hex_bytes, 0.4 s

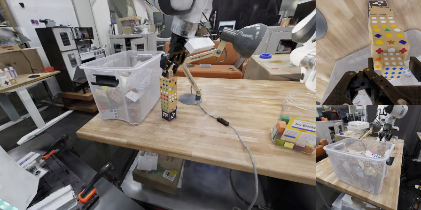R 40 183 608, -27 93 26, -71 -1 -70, 60. Camera 425, -3 49 87, 100 5 0

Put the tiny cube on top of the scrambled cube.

75A8044D2801802803000
